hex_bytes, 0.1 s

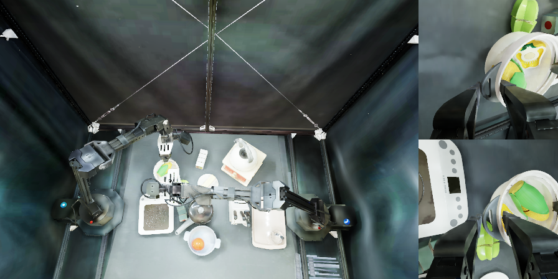R -159 1122 305, -46 83 32, 1 -36 93, 25. L -171 1124 432, 2 92 -39, 9 -39 -92, 19. Camera 1225, 2 90 43, 100 -2 0

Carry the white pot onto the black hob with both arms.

8337707DF8198137D8FF47BC88A8397FD8117CFFFF
